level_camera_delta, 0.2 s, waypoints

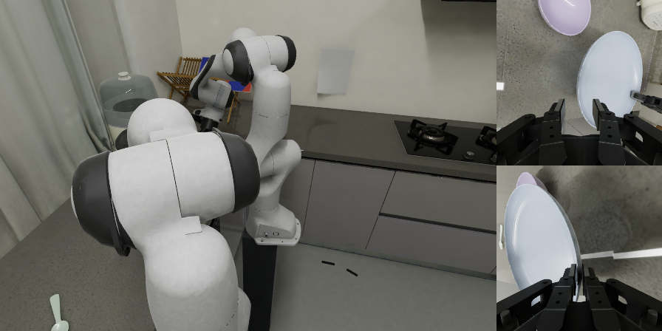R -217 674 1037, -32 75 -57, 39 66 65, 7. L -284 602 766, 1 81 59, 3 -59 81, 34. Camera 816, 0 58 81, 100 0 0

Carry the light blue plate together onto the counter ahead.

R500500500500500500493 L499525519501500500501
